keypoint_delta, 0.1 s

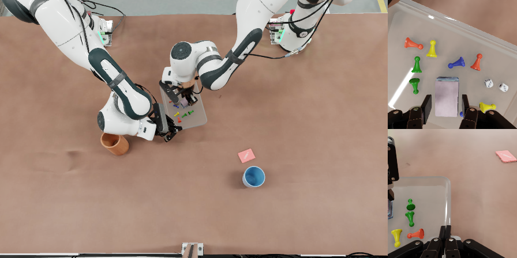R -85 1006 375, 72 67 17, 23 0 -97, 4. L -50 1003 519, 0 100 0, -59 0 81, 48. Camera 1037, -2 94 35, 100 2 0

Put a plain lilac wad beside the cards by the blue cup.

R500500500502500495500500504 L499502499498499504503500497
